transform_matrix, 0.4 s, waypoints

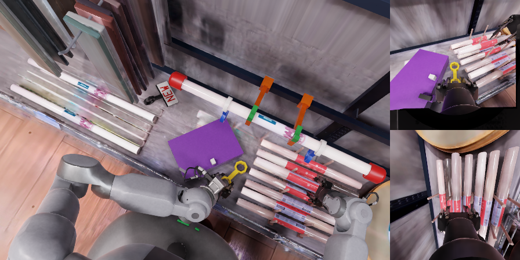R 517 -328 70, 33 21 -92, -94 -2 -34, 51. L 407 -47 49, 54 -20 -82, -34 -94 0, 36. Camera 181 -19 1291, 26 13 -96, 45 -89 0
right matrix: 0.087 -0.940 0.330 0.517 -0.978 -0.017 0.208 -0.328 -0.190 -0.341 -0.921 0.070; gripper: 0.051
left matrix: 0.771 -0.342 0.537 0.407 -0.277 -0.940 -0.199 -0.047 0.573 0.005 -0.819 0.049; gripper: 0.036

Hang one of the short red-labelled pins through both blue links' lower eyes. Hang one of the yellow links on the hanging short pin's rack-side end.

right matrix: 0.091 -0.940 0.330 0.520 -0.977 -0.021 0.210 -0.325 -0.190 -0.341 -0.920 0.064; gripper: 0.018
left matrix: 0.772 -0.341 0.536 0.422 -0.279 -0.940 -0.196 -0.051 0.571 0.001 -0.821 0.026; gripper: 0.000
